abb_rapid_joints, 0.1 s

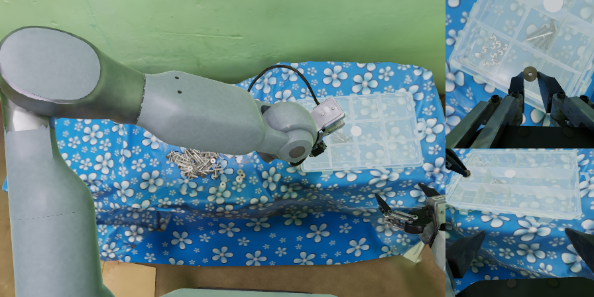R joints -123 69 70 135 29 -28 -29, 294 -329 105, 78 22 -59, 26 -97 -3, 101. L joints 137 82 -88 -103 -127 28 -31, 421 -155 101, 28 -33 -90, -86 -50 -9, 18. Camera 140 2 873, 31 9 -95, 2 -100 -9
T_ROB_R: MoveAbsJ [-122.6,69.1,69.9,135.4,28.8,-28.5,-29.3], vmax, fine, tool0;
T_ROB_R: g_MoveTo 101.4;
T_ROB_L: MoveAbsJ [136.5,82.3,-87.8,-103.1,-126.8,27.6,-30.8], vmax, fine, tool0;
T_ROB_L: g_MoveTo 18.3;

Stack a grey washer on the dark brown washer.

T_ROB_L: MoveAbsJ [136.6,81.9,-87.8,-102.9,-126.6,27.7,-29.9], vmax, fine, tool0;
T_ROB_L: g_MoveTo 33.3;
